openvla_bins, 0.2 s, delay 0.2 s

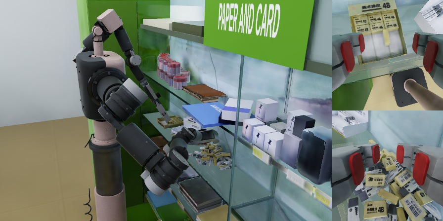R 227 158 1551, 34 17 92, 93 -17 -32, 42. L 2 44 1888, 51 80 31, 15 27 -95, 106. Camera 744, 0 -94 -34

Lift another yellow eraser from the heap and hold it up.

129 132 128 128 128 128 93 128 128 128 128 128 128 255
